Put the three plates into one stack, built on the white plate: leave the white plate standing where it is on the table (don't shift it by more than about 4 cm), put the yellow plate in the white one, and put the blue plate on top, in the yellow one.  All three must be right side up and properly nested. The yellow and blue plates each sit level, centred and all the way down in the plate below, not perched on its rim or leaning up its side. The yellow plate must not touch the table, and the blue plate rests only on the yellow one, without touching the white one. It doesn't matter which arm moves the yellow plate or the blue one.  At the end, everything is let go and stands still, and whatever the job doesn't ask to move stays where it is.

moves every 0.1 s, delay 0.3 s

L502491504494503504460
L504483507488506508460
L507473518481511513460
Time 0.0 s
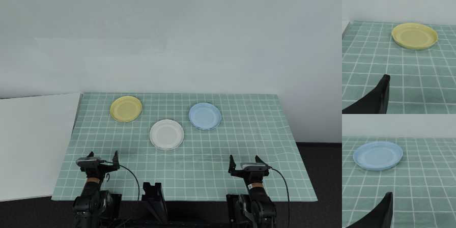C557 R576695323502535594600501497100 L428693328499535594600499501100

L509468526478513516461
L510472538476515518474
L510478545475515519489
L513489553475516520500
L515497557476516521500
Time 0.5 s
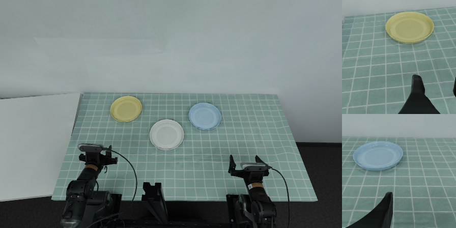C557 R576695323502535594600501497100 L431685333504554584599511489035

L518508562477517521500
L520517564477517521500
L524529564478517522500
L527538563478517522500
L528548558479516522500
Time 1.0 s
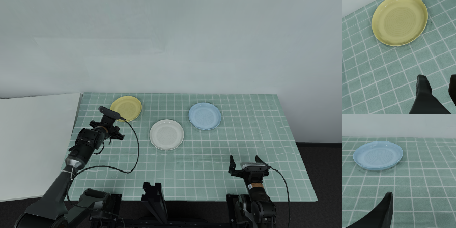C557 R576695323502535594600501497100 L437683356500580559587529460029

L529554554480516521500
L523549539485513517500
L518539527489510514500
L509520514494506508500
L504507507497503504500
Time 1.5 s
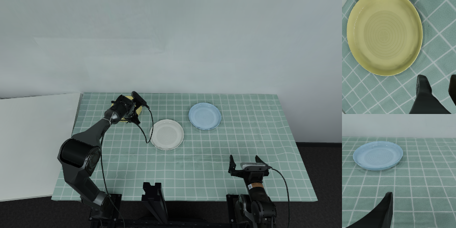C557 R576695323502535594600501497100 L450702380485593534565535432029

L501499502
L500498501
hold
hold
L494514505500500502500
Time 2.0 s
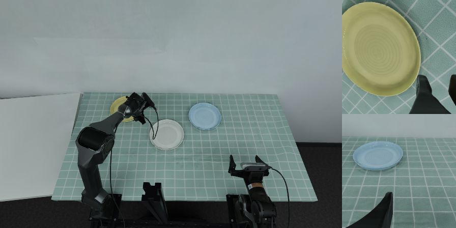C557 R576695323502535594600501497100 L453710385480593529556536426029

L489531510
L485540512
L484542512
L487531509
L491521507
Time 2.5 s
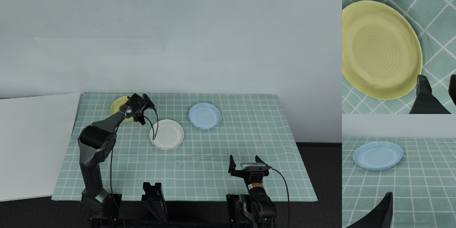C557 R576695323502535594600501497100 L452715386478593528555536424029

L495511504
L497506503
L498503501
L498502500
L498502500
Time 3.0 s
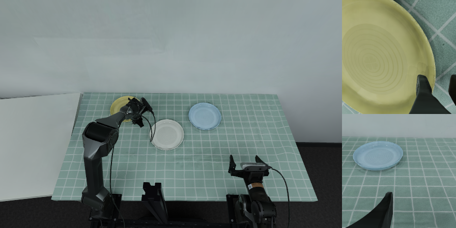C557 R576695323502535594600501497100 L448725389477593528554536424029

L498502500
L498502500
hold
hold
hold
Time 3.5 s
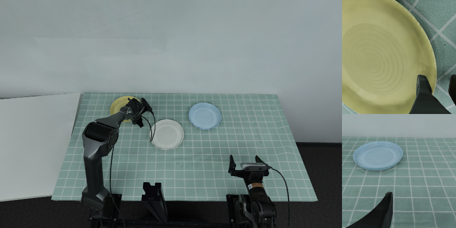C557 R576695323502535594600501497100 L448725389478593529555536425029

hold
R499493503494501504460 L500500500501499500472
R497487505488502509460 L500500500501499500472
R495479513482504514460 L500499500500500500486
R493477520478506518461
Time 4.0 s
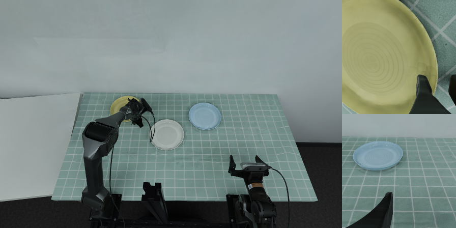C557 R576695323502536593600502497093 L448725389478593529556536425022

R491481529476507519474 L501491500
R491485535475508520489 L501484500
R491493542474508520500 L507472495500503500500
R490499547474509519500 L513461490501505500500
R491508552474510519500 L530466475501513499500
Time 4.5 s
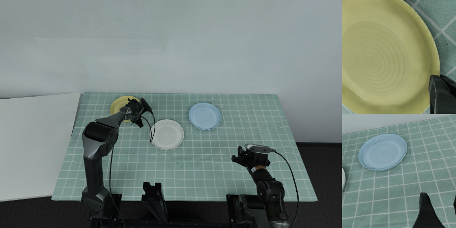C557 R574686330498558581597520489029 L447725389477593529555537425001

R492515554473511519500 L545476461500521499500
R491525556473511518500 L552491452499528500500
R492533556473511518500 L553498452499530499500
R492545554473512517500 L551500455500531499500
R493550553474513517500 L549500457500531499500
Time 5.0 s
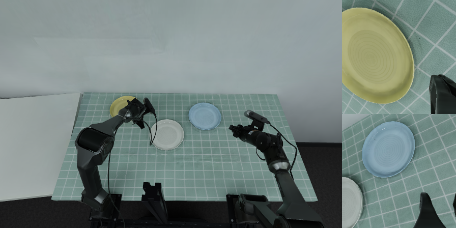C557 R571687351487581557587537467028 L455714381481593533543538418000

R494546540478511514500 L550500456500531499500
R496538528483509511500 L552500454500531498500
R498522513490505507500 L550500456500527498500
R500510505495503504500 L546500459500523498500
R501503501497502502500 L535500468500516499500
